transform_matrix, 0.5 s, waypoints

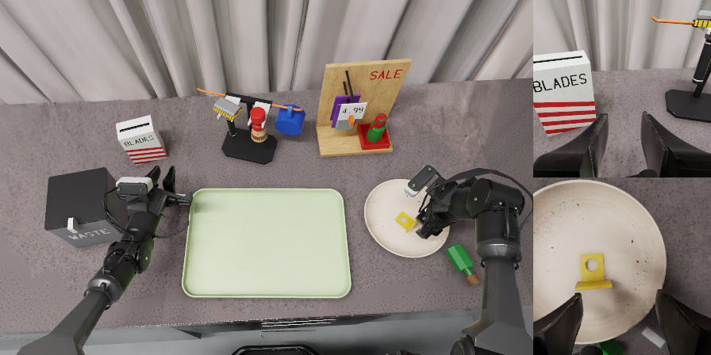R 316 -362 95, 33 2 -94, 65 -73 21, 63. L 419 225 108, 95 -12 -28, -13 -99 1, 29. Camera 17 -8 848, 46 0 -89, -3 -100 -2
right matrix: 0.687 0.647 0.332 0.316 0.680 -0.733 0.020 -0.362 0.256 0.212 -0.943 0.095; gripper: 0.063
left matrix: 0.283 -0.126 0.951 0.419 -0.022 -0.992 -0.124 0.225 0.959 0.014 -0.284 0.108; gripper: 0.029

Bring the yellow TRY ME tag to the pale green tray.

right matrix: 0.704 0.667 0.244 0.301 0.672 -0.737 0.073 -0.353 0.228 0.113 -0.967 0.084; gripper: 0.064
left matrix: 0.287 -0.131 0.949 0.420 -0.023 -0.991 -0.130 0.226 0.958 0.016 -0.287 0.109; gripper: 0.030
